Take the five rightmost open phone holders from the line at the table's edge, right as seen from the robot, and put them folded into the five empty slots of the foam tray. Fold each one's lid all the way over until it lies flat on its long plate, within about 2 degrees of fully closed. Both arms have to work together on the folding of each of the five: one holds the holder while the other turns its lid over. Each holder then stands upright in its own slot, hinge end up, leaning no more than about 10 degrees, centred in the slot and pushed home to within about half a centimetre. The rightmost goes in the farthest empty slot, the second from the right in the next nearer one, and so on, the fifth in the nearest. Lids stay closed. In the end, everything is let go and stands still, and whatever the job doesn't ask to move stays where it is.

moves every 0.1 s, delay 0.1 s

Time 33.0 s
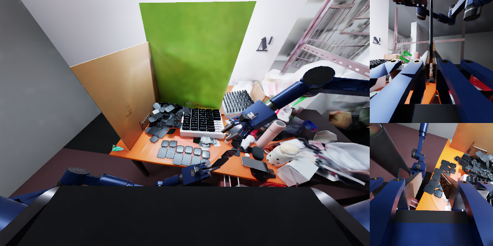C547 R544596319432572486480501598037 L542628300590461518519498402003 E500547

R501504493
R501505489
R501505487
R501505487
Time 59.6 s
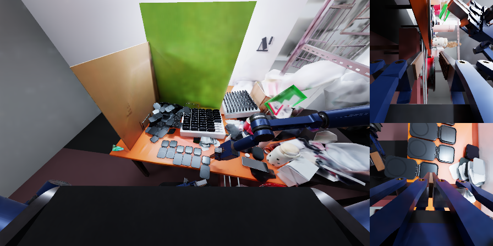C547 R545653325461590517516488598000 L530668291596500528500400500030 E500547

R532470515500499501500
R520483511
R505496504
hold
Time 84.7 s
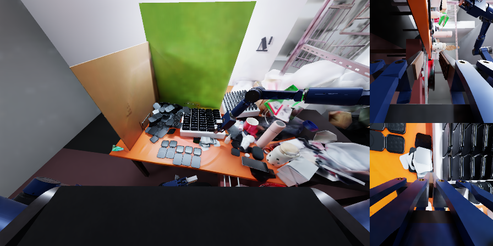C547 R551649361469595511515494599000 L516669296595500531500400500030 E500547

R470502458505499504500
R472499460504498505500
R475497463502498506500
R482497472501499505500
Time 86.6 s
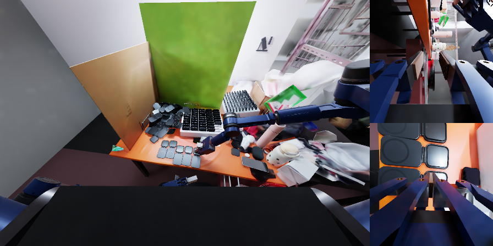C547 R519666337461590519520488597000 L516669296595500531500400500030 E500547

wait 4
R500501500
R500502500
hold
R501502500
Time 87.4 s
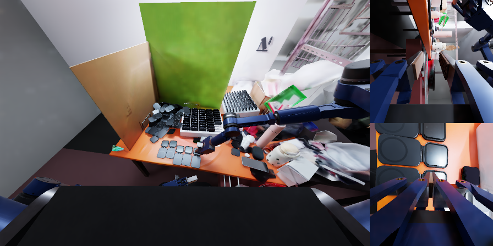C547 R519666338461590519520488597000 L516669296595500531500400500030 E500547

R501503500
R500503500
hold
hold
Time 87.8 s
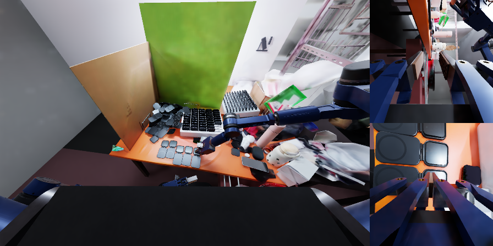C547 R520667338461590519521488597000 L516669296595500531500400500030 E500547

R500501500
R500502500
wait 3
R500499500
R501498500
hold
R500500497
R500501493
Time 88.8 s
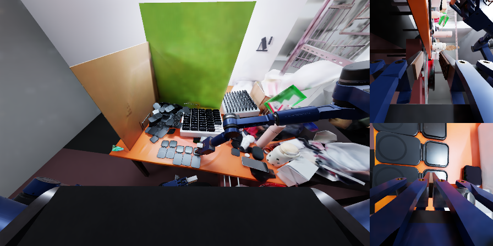C547 R519667337461590519520488597000 L516669296595500531500400500030 E500547

R500501493
R499500493
R499500493
R499500493
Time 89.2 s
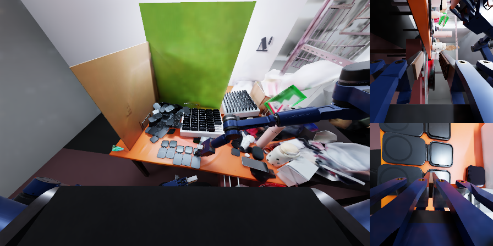C547 R519667334461590519521488597000 L516669296595500531500400500030 E500547

R499500493
R499500493
R499500493
R499500492
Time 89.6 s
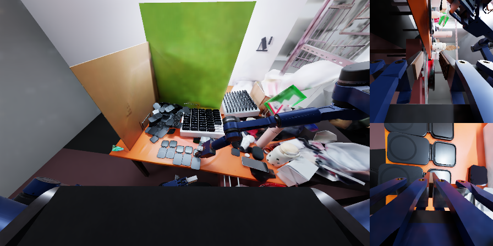C547 R519667332461590520521487597000 L516669296595500531500400500030 E500547

R499500492
R499500493
R499500493
R499500492
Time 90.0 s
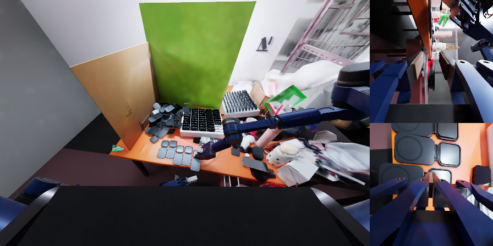C547 R518667329461590520521487597000 L516669296595500531500400500030 E500547

R499500492
R499500493
R499500493
R499500492
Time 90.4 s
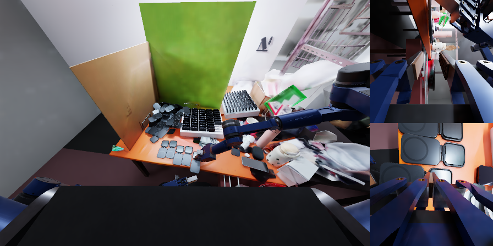C547 R518667326461590520521487597000 L516669296595500531500400500030 E500547

R499500493
R499500493
R500494496
R500488499
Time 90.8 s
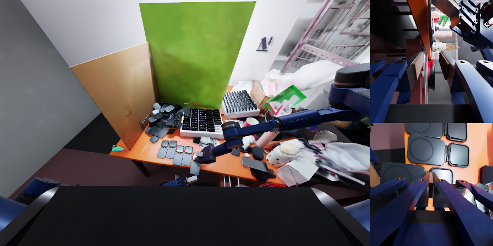C547 R518667322461590519520488597000 L516669296595500531500400500030 E500547

R513478506500499500500
R527471512500498500500
R532470517500499500500
R531470516500499500500
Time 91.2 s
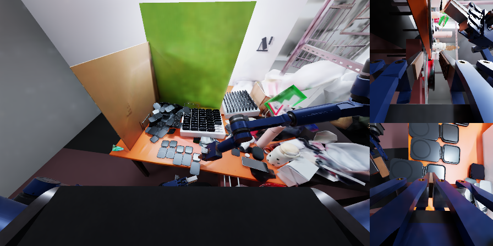C547 R527656325461590517517489598000 L516669296595500531500400500030 E500547

R531469515501498500500
R532469515
R518483510
R505495505
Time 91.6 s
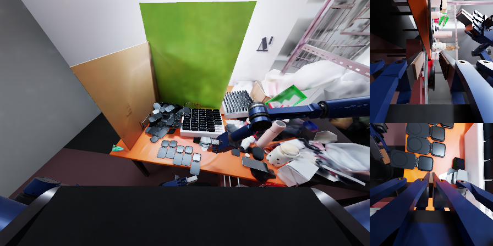C547 R538645331461590518516487598000 L517669296595500531500400500030 E500547

hold
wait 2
R497495499499498502538 L500500504
R495489499499496503538 L501500509
R498493500499498501531 L501500506
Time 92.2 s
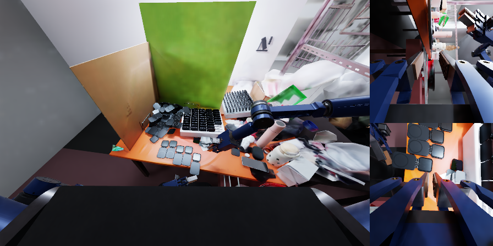C547 R536643330458589515512490599027 L517669297595500531500400500030 E500547

R498492500499499501511 L501500506
R495488499499497503500 L501500509
R497493501 L501499506
R498493501499499501500 L501499506
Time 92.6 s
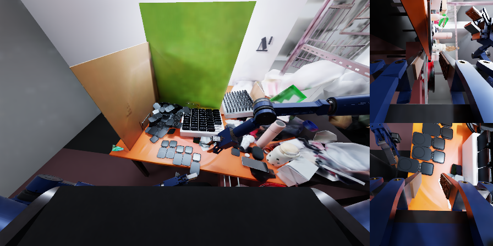C547 R535640330455589512509491599037 L517668300595499531499400500030 E500547

R495488499499497502500 L501500510500499500500
R497492500 L501500507
R498493500500499502500 L501500501500500500471
R495489499499498503500 L500500500500500500471
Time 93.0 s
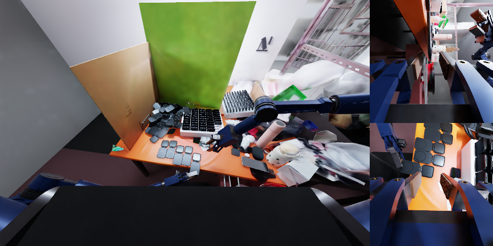C547 R534636330452587510507492599037 L517668302595500532500400500018 E500547

R497492501 L500500500500500500483
R497492500499498501500
R496489499499497502500
R497493500
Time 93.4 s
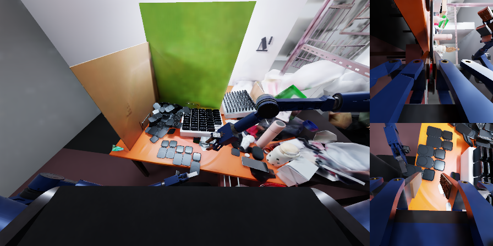C547 R532631329449586507503494600037 L517668302595500532500400500003 E500547

R497492500500498502500
R495488500499496503500
R498493501
R497493500499499502500 L502495500
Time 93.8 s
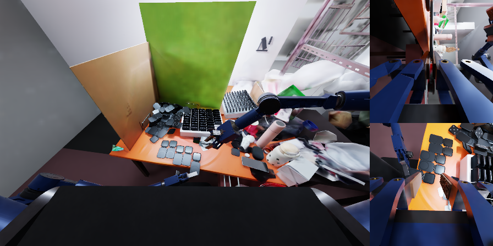C547 R530628329446584504500495600037 L517668302595500532500400500003 E500547

R495488499499497503500 L503490500
R495487499499497503500 L502488501508499501498
R495487500499497503500 L500489502516499502498
R495487500499497503500 L500489502517499503498
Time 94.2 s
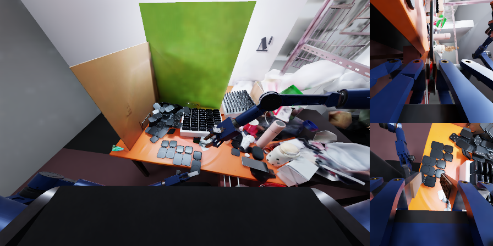C547 R528623329442582500495497600037 L518664303595497532501401488003 E500547

R495487500499497502500 L500489502518499503498
R495486499499497502500 L500489502518499502498
R494486499499497503500 L500489501517499502498
R494487500499497503500 L500489501517500503498
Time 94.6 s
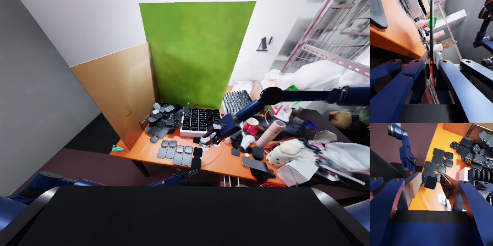C547 R526617328439579496490498600037 L518659304594492533506408461003 E500547

R495487500499497503500 L500489502518499503498
R495487499499497503500 L500489503518499502498
R495487500499497503500 L500489502518500502498
R494486500498496503500 L500489502518499503498
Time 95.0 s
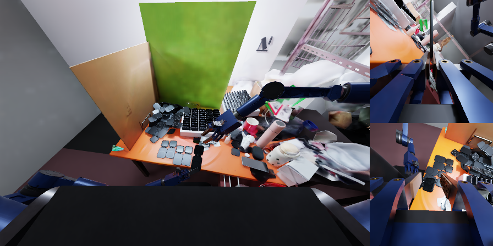C547 R524611328436576492486499599037 L518654304594487530510423437003 E500547

R494487499499497503500 L500489502517499503498
R495487500499497503500 L500489502517499502498
R495487499499496503500 L500489502518499502498
R497492501 L500489501518499503498
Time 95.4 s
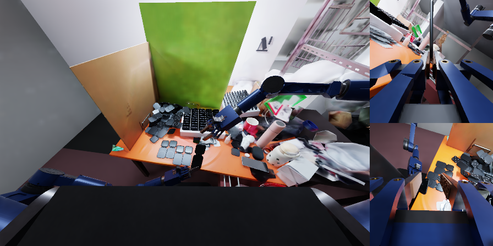C547 R521605328433573487481500598037 L518649305594483528514444418003 E500547

R499498500 L500489502518499503498
L501489502518500503498
L500489502517500503498
L500489502517499502498
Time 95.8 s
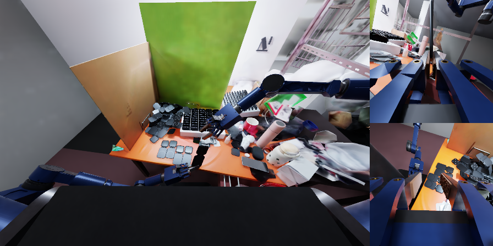C547 R521605328433573486480500598037 L518644306595480524517470406003 E500547

L500489502518499502498
R500504495 L500491502515499502498
R500507491 L500492502512499502498
R500508489 L500492501512500502498
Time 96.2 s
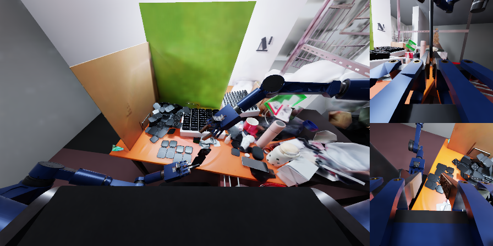C547 R521606326433573486479500598037 L518640307595478521519493402003 E500547

R500505494 L500496500507500501498
R500504493 L500499500
R500505489
R501505487
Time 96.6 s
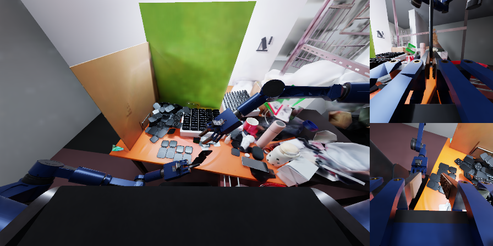C547 R520608322433573486479500598037 L518638307596477519519500402003 E500547

R502505487
R501505489
R501504489
R502503488
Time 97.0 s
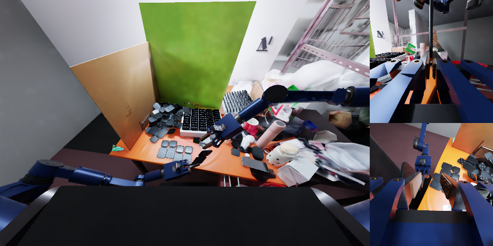C547 R521610317433573486479500598037 L518638307596477519519500402003 E500547

R502504487
R501504488
R501505488
R501505489
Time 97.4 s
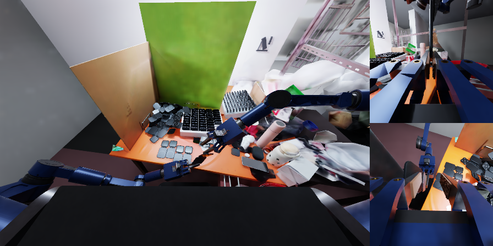C547 R522612311433573486479500598037 L518638307596477519519500402003 E500547

R500503493
R500504494
R499506493
R499506494
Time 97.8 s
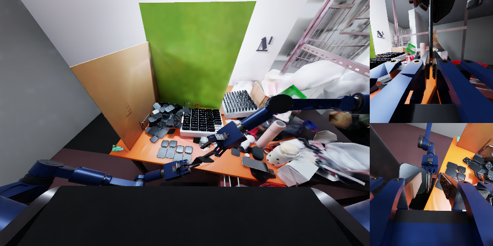C547 R522614308433573486480500598037 L518638307596478519519500402003 E500547

R499506496
R499507497
R499507497
R499505497
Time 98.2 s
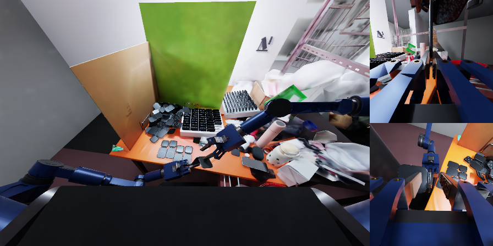C547 R521616307433573486480500598037 L518639307596478519519500402003 E500547

R499504498
R499505498
R499505498
R499504499
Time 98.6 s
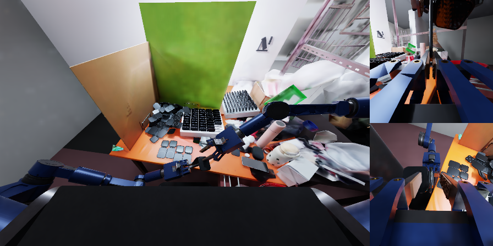C547 R521618306433573486480500598037 L518639307596478519519500402003 E500547

R498503499
R499503499
R499503499
R499502500
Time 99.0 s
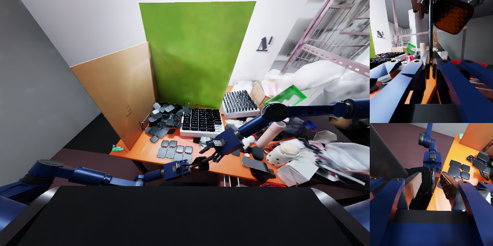C547 R520620306433573486480500598037 L518639307596478519519500402003 E500547

R499502500
R500502500
R500502500
R499503500
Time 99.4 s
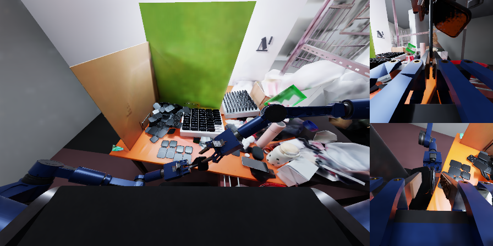C547 R520620306433573486480500598037 L518639307596478519519500402003 E500547

R499503499
R499502499
R499502499
R500502500
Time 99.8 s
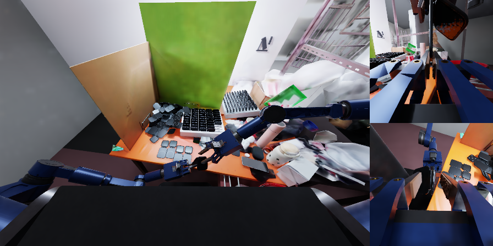C547 R520622305433573486480500598037 L518639307596478519519500402003 E500547

R500502500
R499502500
R499502500
R500501500500501500463
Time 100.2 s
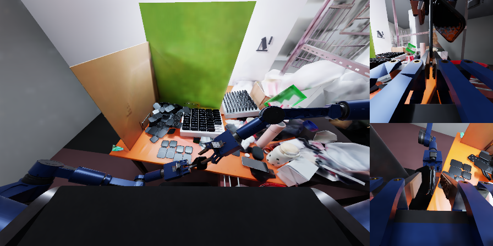C547 R519622305433573486480500598037 L518639307596478519519500402003 E500547

R500500500500501500463
R500500500500500500476
R500500500500500500493
R500500500500500500493
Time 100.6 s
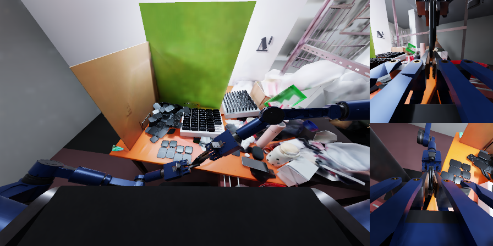C547 R519622306433573487481500598008 L519639307596478519519500402003 E500547

R500500500500500500493
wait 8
L500500500500500500528
L500500500500500500528
L500500500500500500522
L500500500500500500505
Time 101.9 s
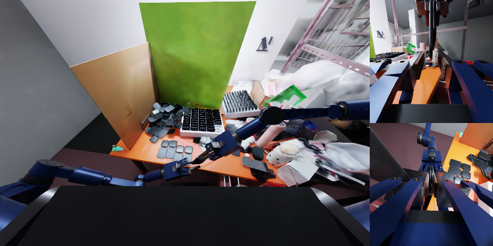C547 R519622306433573487481500598008 L519639307596478519519500402030 E500547

L500500500
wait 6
R505483501
R511466502
R507478504
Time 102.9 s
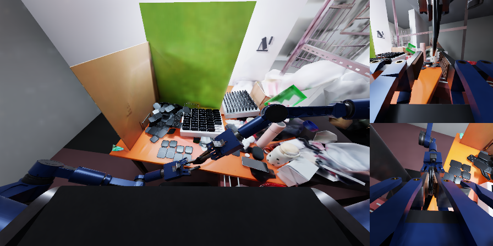C547 R522616305433573486480501598007 L518639307596478519519500402030 E500547

R502494503
hold
hold
hold
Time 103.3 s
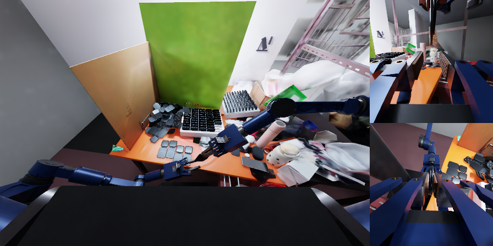C547 R522614306433573487481500598007 L518639307596478519519500402030 E500547

R502502506
R508506523501502497494
R518511543501504494494
R527514559502505493494
R536516572502507492494
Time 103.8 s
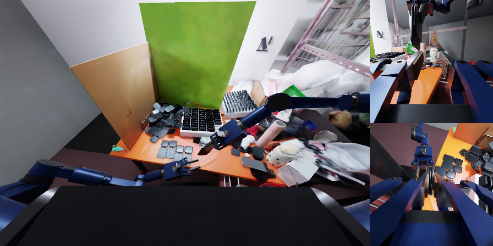C547 R530619323438578491486500599007 L519639307596478519519500402030 E500547

R545516576501508492494
R552515575501508491494
R556512572500509491494
R557508565500509492494
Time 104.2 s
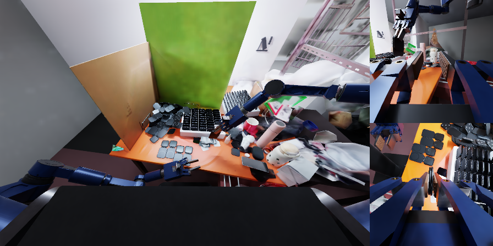C547 R552625356449586499498499600007 L518639307596478519519500402030 E500547

R553506553500508493494
R547504541499507494494
R536502529499505496494
R520501516499503498494
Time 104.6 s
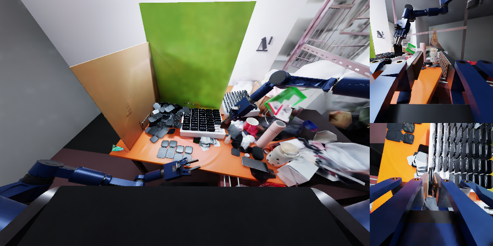C547 R572627375457590503508500600007 L519639307596478519519500402030 E500547

R508500506
hold
hold
hold
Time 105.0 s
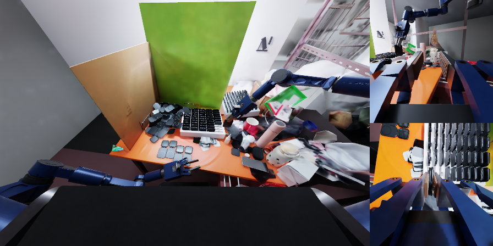C547 R574627376457590503509500600007 L519639307596478519519500402030 E500547

hold
R497503504
R491510514
R485518523498499500494
R480523525
R478523521498500500494
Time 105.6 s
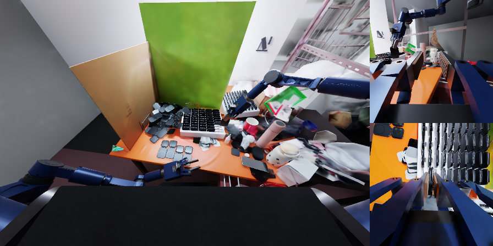C547 R569634385458591502508502600007 L518638307596478519519500402030 E500547

R485516512
R493506503
R498501500
hold
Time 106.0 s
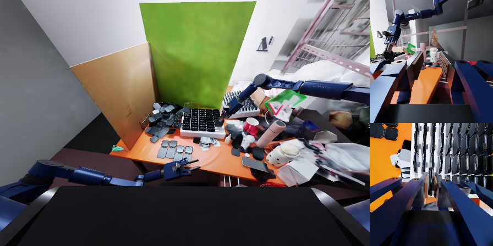C547 R564638388458591500508504600007 L519638307596478519519500402030 E500547

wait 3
R500501500
R500503500
R500503500
R500503499
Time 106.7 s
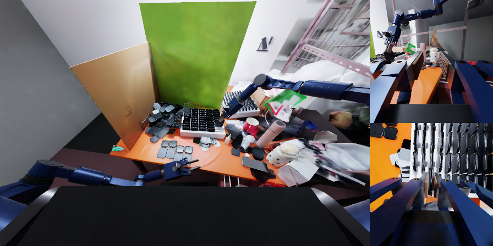C547 R565638388458591500508504600007 L519638307596478519519500402030 E500547

R500503500
R500503500
R500503500
R500503500
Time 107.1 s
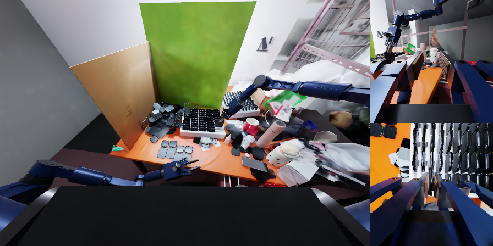C547 R565639388458591500508504600007 L519638307596478519519500402030 E500547

R500503500
R500504500
R500505500
R500505500
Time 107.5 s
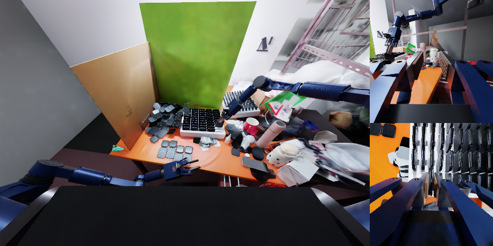C547 R565641388458591500508504600007 L519638307596478519519500402030 E500547

R500505501
R500505501
R500505501
R500505501
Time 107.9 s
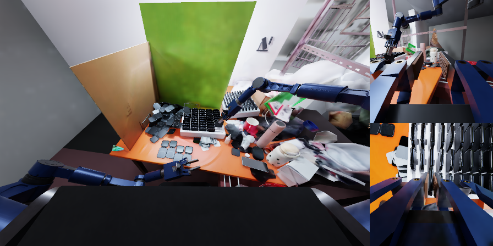C547 R564643388457590500508504600007 L519638307596478519519500402030 E500547

R500505501
R500505500
R500504500
R500504500
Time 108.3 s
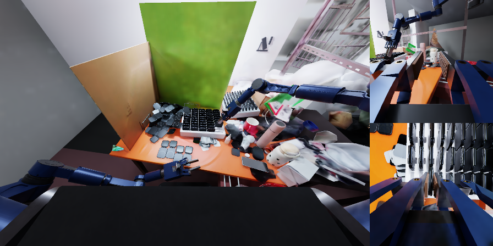C547 R564645388457590500508504600007 L519638307596478519519500402030 E500547

R500504500
R500504500
R500504500
R500504499
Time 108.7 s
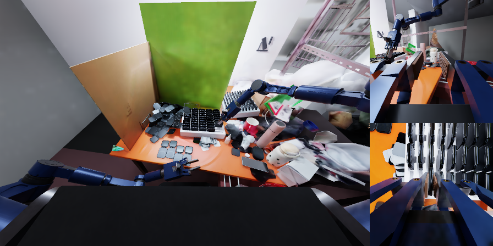C547 R564646388457590500508504600007 L519638307596478519519500402030 E500547

R501504500
R500505500
R500505499
R500505500
